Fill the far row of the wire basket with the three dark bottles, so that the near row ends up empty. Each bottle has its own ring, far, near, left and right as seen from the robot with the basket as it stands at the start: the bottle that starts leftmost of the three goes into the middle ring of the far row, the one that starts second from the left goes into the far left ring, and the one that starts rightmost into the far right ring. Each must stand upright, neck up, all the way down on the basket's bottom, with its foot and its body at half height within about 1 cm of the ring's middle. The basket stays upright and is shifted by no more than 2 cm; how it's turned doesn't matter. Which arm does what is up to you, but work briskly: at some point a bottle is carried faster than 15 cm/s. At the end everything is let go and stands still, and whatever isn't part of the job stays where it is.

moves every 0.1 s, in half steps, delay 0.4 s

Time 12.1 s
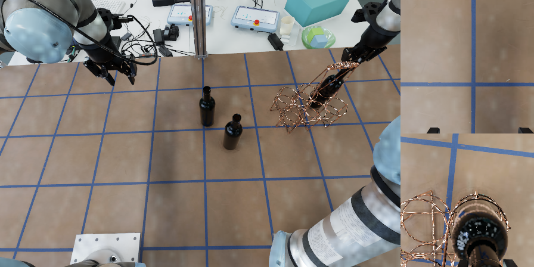C565 R629640378500600500599500516031 L432620352500600500600500502063

hold
hold
R500474500
R500450500
R500404500
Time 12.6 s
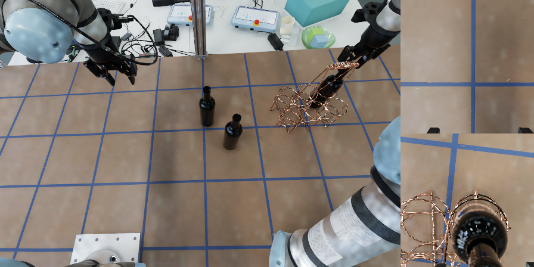C565 R629640378500600500599500516064 L432620352500600500600500502063

R498366498
R490352498
R482350496
R462372491
R444392489
R414422484
R390446482
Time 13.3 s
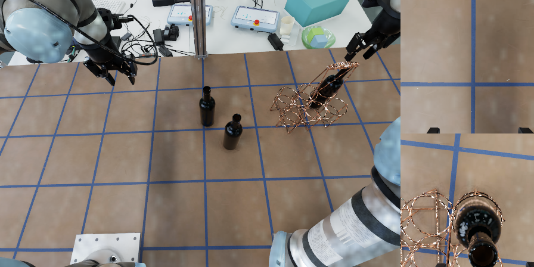C565 R628624378500600500599500516064 L432620352500600500600500502063

R352466475
R323480471
R299490466
R285494464
R277496462
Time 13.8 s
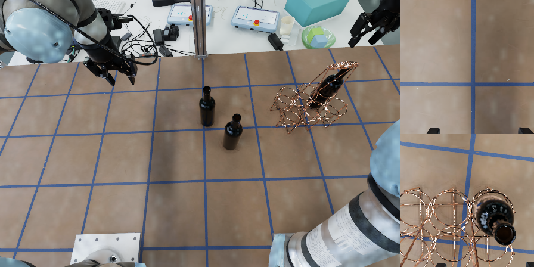C565 R619612377500600500599500516064 L432620352500600500600500502063

R273496462
R273502462
R273506462
R273520462
R275530462
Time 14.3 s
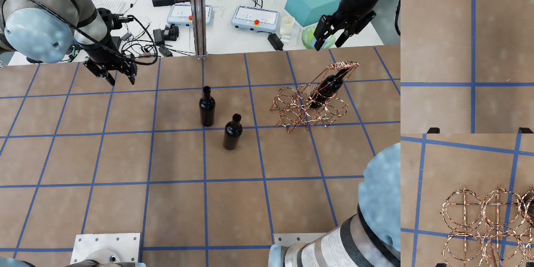C565 R589611372500600500599500516064 L432620352500600500600500502063

R275540462
R277546462
R277554462
R277556462
R285554464
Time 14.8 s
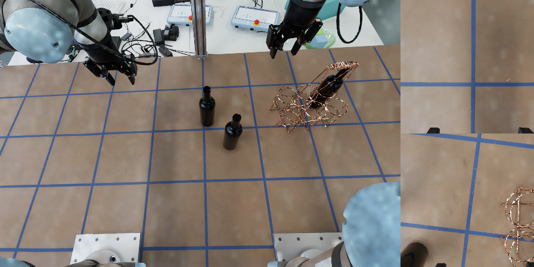C565 R551613367500600500599500516064 L432620352500600500600500502063

R293552464
R323542471
R352536475
R398524484
R438516491
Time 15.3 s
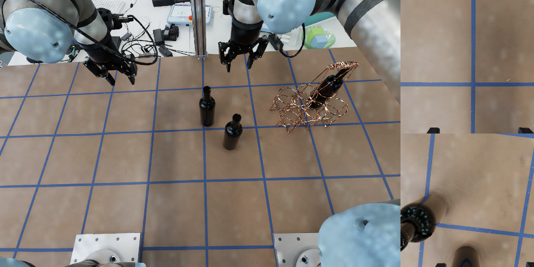C565 R521620362500600500599500516064 L432620352500600500600500502063

R466508495
R484504498
R492502500
hold
hold
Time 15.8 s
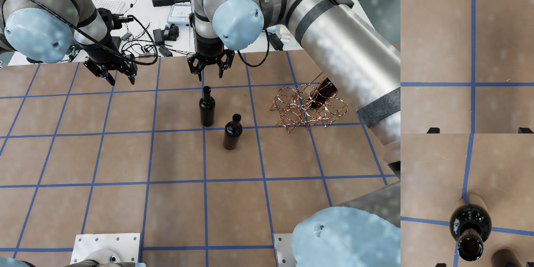C565 R500625358500600500599500516064 L432620352500600500600500502063

hold
hold
hold
R498520500
R496540500
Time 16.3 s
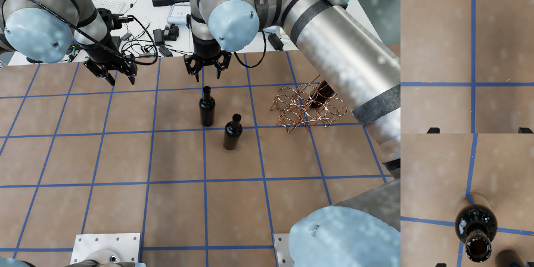C565 R499625358500600500599500516064 L432620352500600500600500502063

R496570498
R496594498
R496598498
R498594498
R498570498
R500546498
R500526498
R500514498
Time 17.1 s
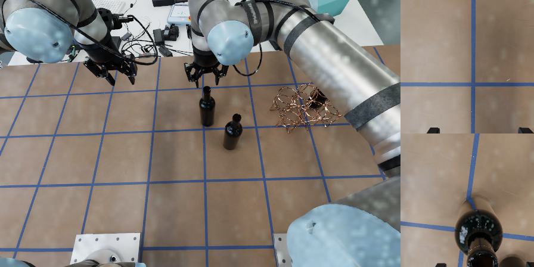C565 R498635358500600501599500516064 L432620352500600500600500502063

R500506498
hold
hold
R500496500
R500496500
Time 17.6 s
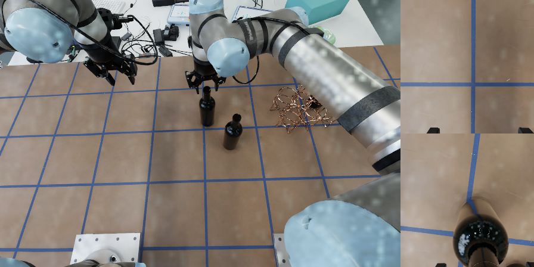C565 R498643358500600500599500516064 L432620352500600500600500502063

R500496500
R500496500
R500496500
hold
hold
hold
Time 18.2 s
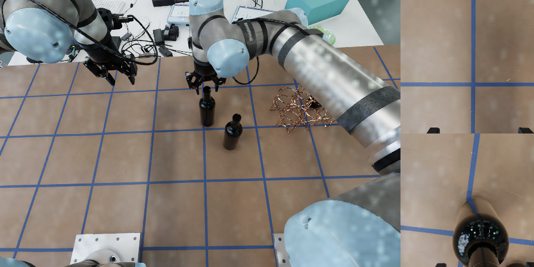C565 R498643358500600500599500516064 L432620352500600500600500502063

R500498500500500500460
R500498500500500500460
R500498500500500500460
hold
R500500500500500500460
R500500500500500500460
R502474500500500500470
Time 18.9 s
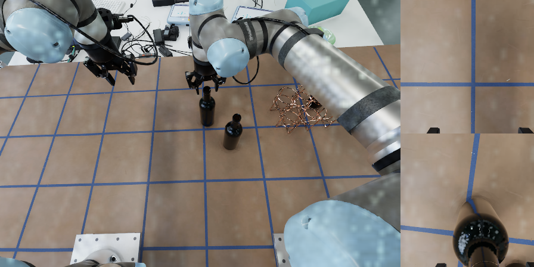C565 R498642358500600500599500516057 L432620352500600500600500502063

R504448502500500500470
R518410508500500500470
R532382515
R561370529
R587366540
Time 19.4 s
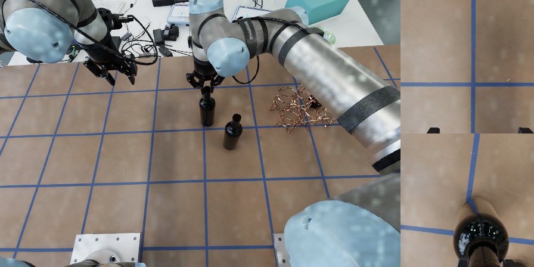C565 R498642358500600500599500516031 L432620352500600500600500502063

R623374556
R653386569
R679406579
R696422588
R708444592
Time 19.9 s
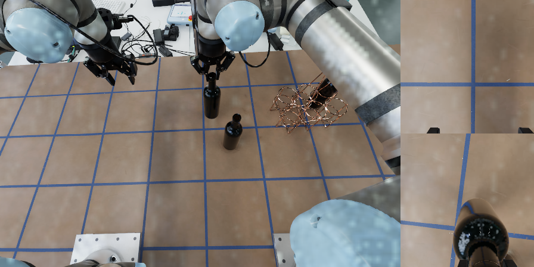C565 R506623362500600500599500516031 L432620352500600500600500502063

R716462594
R720478594
R724488594
R726496588
R730500584
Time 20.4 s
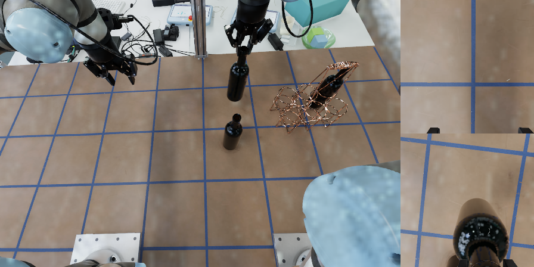C565 R534610374500600500599500516031 L432620352500600500600500502063

R733502568
R735504556
R718504528
R700504506
R663504475
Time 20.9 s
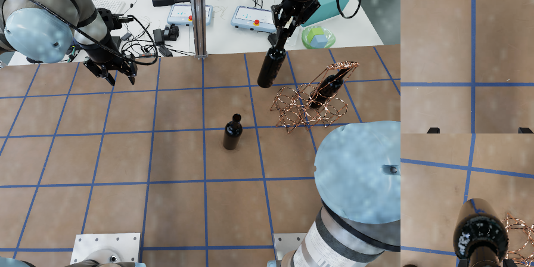C565 R564608387500600500599500516031 L432620352500600500600500502063

R633504453
R595502434
R568500421
R541502437
R523502454
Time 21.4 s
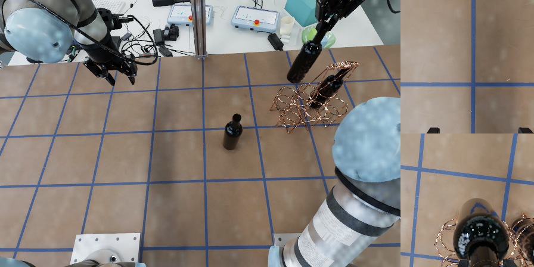C565 R598609390500600500599500516031 L432620352500600500600500502063

R512502474
R506502486
R504502494
hold
hold
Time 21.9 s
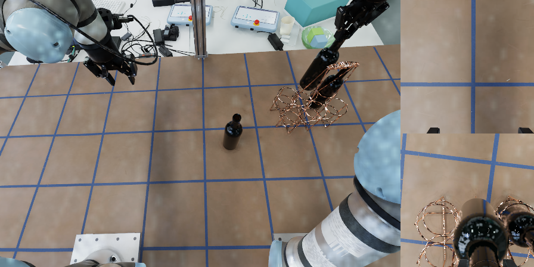C565 R605609381500600500599500516031 L432620352500600500600500502063

hold
hold
hold
hold
R502504492
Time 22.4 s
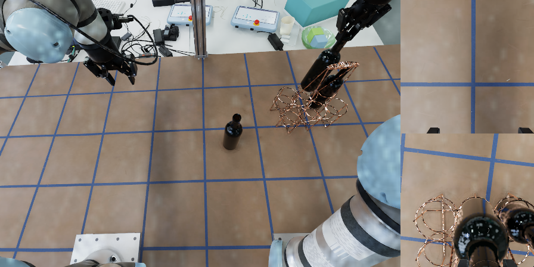C565 R606609380500600500599500516031 L432620352500600500600500502063

R502510482
R504520476
R505526472
R504534476
R502538482
R502542488
R500546494
R500562496
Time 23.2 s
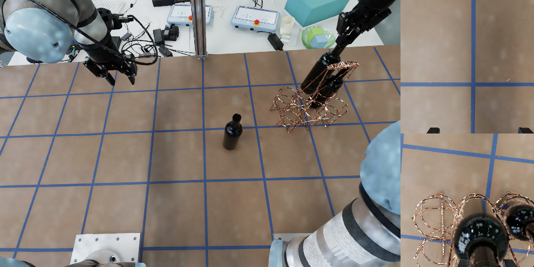C565 R606611377500600500599500516031 L432620352500600500600500502063

R500578498
R500598498
R500612500
R500612500
R500610498
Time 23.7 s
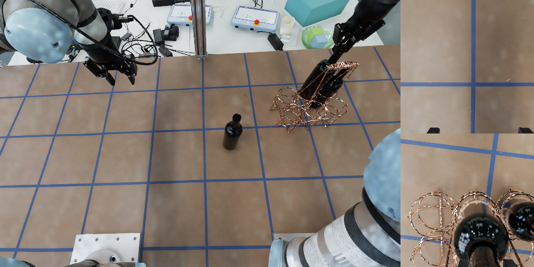C565 R607619376500600500599500516031 L432620352500600500600500502063

R500590498
R500574498
R500550500
R500532500
R500518500
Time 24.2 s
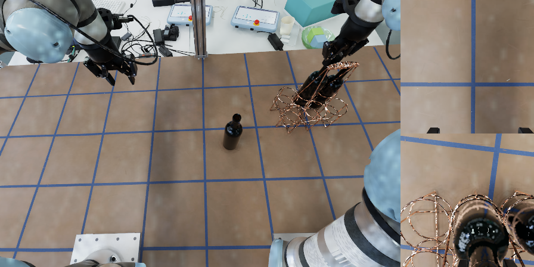C565 R607633376500600500599500516031 L432620352500600500600500502063

R500510500
R500508500
R500506500
hold
hold
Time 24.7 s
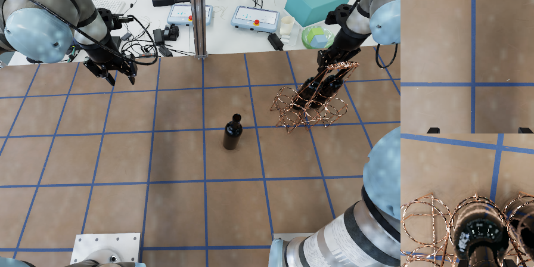C565 R607640376500600500599500516031 L432620352500600500600500502063

hold
hold
hold
R500498500500500500534
R500498500500500500534
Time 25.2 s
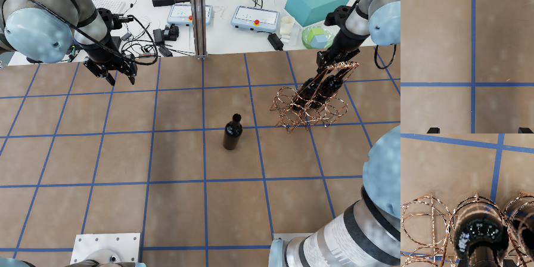C565 R607641376500600500599500516031 L432620352500600500600500502063

R500498500500500500534
R500498500500500500534
R500498500500500500533
R500498500500500500518
hold
hold
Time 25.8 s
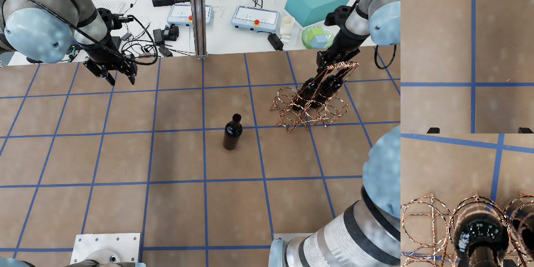C565 R607641376500600500599500516039 L432620352500600500600500502063

hold
R500474500
R500448500
R498400500
R498360498
R490348494
R480348488
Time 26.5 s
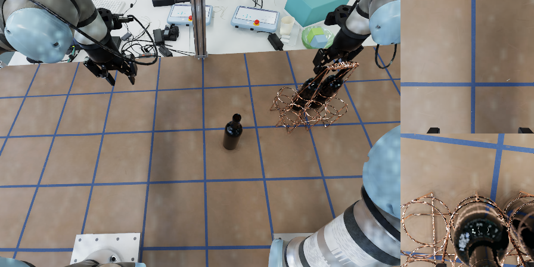C565 R607639376500600500599500516064 L432620352500600500600500502063

R460374475
R443396467
R411428448
R385452434
R352472415
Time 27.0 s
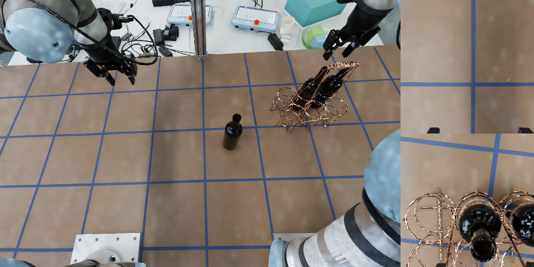C565 R606621375500600500599500516064 L432620352500600500600500502063

R326486399
R308496388
R298502382
R296520380
R294534380
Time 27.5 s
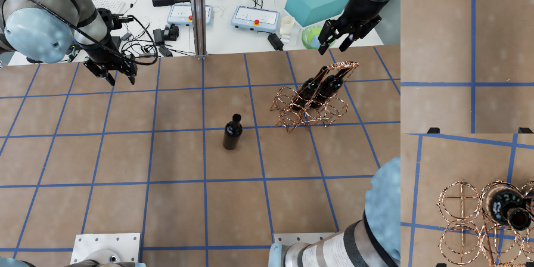C565 R592611367500600500599500516064 L432620352500600500600500502063

R296550380
R298562382
R306568384
R312570388
R340560405
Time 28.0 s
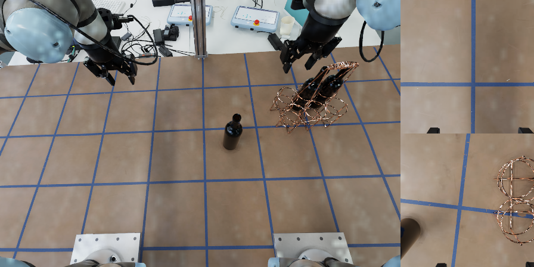C565 R562612351500600500599500516064 L432620352500600500600500502063

R366550419
R409534444
R443522465
R470512479
R484506490
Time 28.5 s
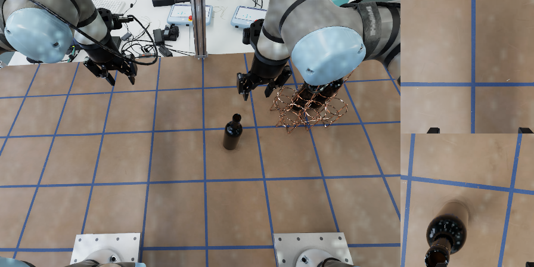C565 R531623333500600500599500516064 L432620352500600500600500502063

R492502494
R496500496
hold
hold
hold
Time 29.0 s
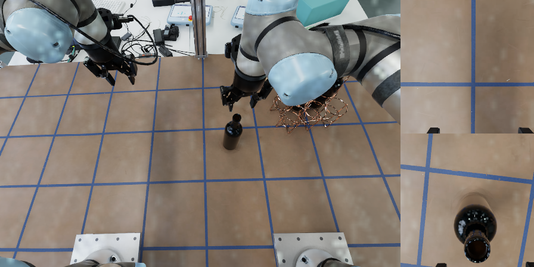C565 R524625329500600500599500516064 L432620352500600500600500502063

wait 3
R500520502
R496540502
R496570502
R496596502
R496598502
R496594500
R498570500
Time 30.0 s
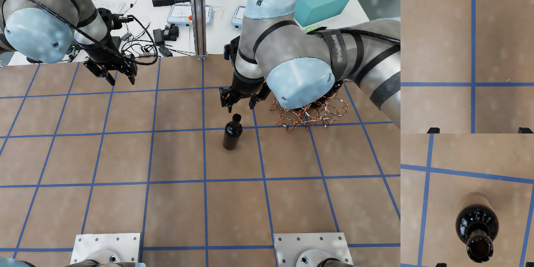C565 R524628328500600500599500516064 L432620352500600500600500502063

R498546500
R500528500
R500516500
R500508500
R500506500
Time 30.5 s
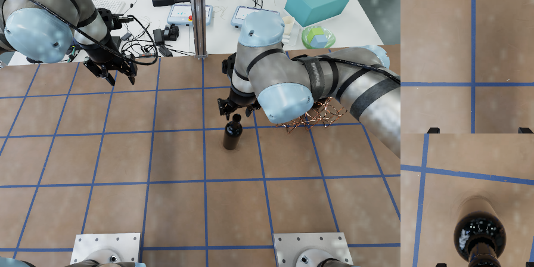C565 R523640329500600500599500516064 L432620352500600500600500502063

hold
hold
hold
hold
hold
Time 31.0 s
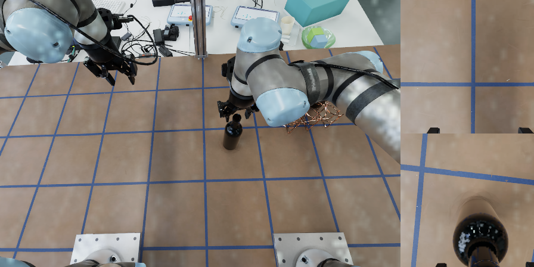C565 R523642329500600500599500516064 L432620352500600500600500502063

hold
R500498500500500500460
R500498500500500500460
R500498500500500500460
hold
R500498500500500500460
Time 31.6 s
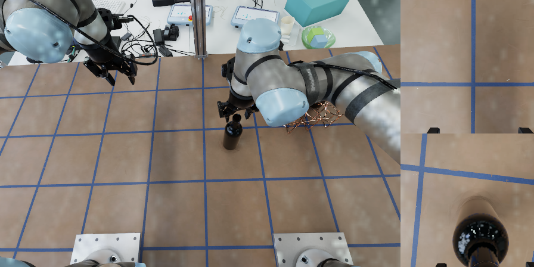C565 R523643329500600500599500516064 L432620352500600500600500502063

R500498500500500500460
R500476500500500500470
R500454502500500500470
R508416510500500500470
R516384516
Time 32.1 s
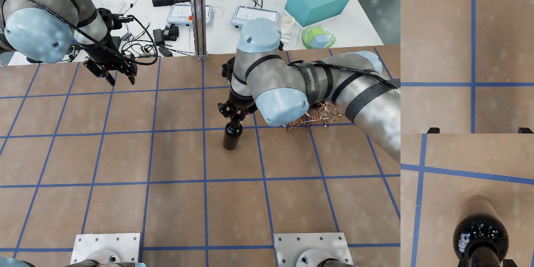C565 R523642329500600500599500516031 L432620352500600500600500502063

R533370533
R549364545
R573372565
R590382582
R612402602
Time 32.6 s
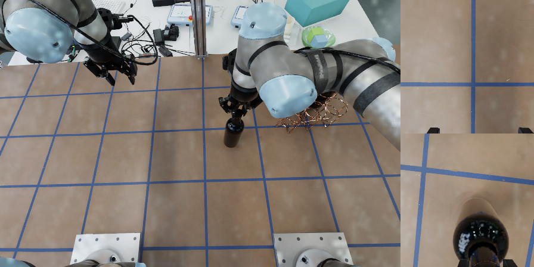C565 R524632330500600499599500516031 L432620352500600500600500502063

R630418618
R646440631
R657456637
R667474637
R673486635
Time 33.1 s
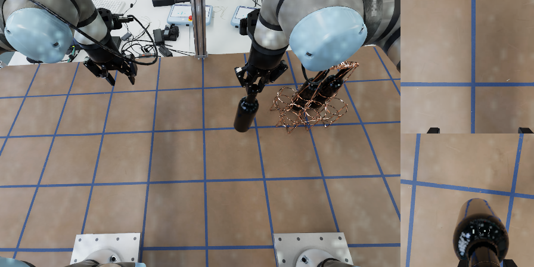C565 R535615340500600500599500516031 L432620352500600500600500502063

R676494619
R674498605
R653500579
R631500557
R591502534
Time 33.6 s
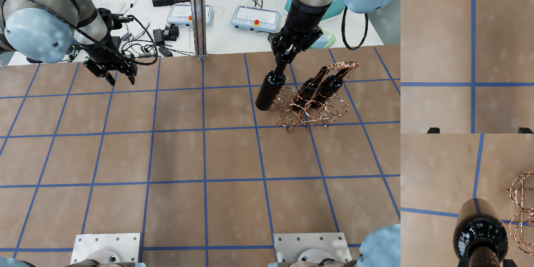C565 R558609360500600500599500516031 L432620352500600500600500502063

R558502519
R532502511
R516502504
R508502502
hold
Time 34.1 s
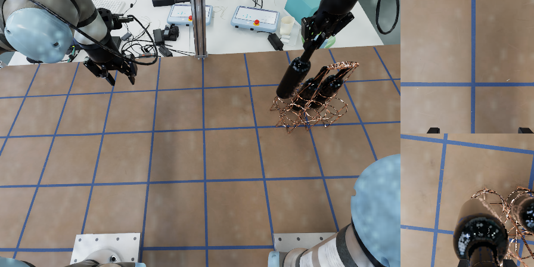C565 R580608372500600500599500516031 L432620352500600500600500502063

hold
hold
hold
hold
hold
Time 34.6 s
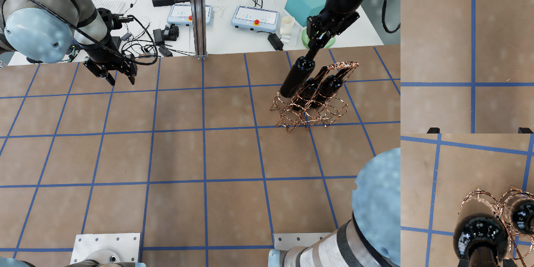C565 R583608372500600500599500516031 L432620352500600500600500502063

R506510500
R512518498
R516530498
R516538496
R512540496
R506542498
R504556498
R502570498
R500592498
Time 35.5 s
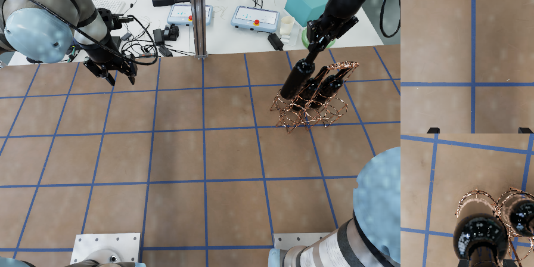C565 R585613373500600499599500516031 L432620352500600500600500502063

R500610498
R500614498
R500616498
R500596498
R500578498
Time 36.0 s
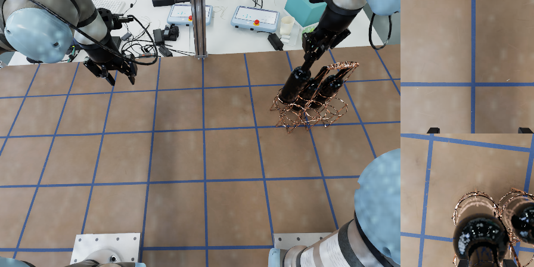C565 R585624372500600499599500516030 L432620352500600500600500502063

R500550498
R500530498
R500516500
R500508500
hold
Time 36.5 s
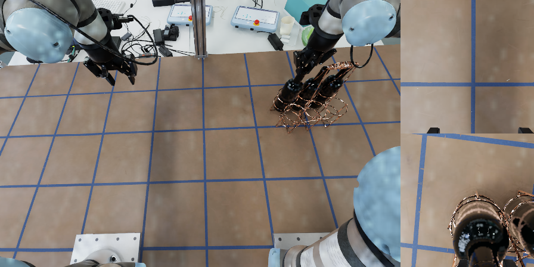C565 R585638372500600500599500516030 L432620352500600500600500502063

hold
hold
hold
R500498500500500500534
R500496500500500500534
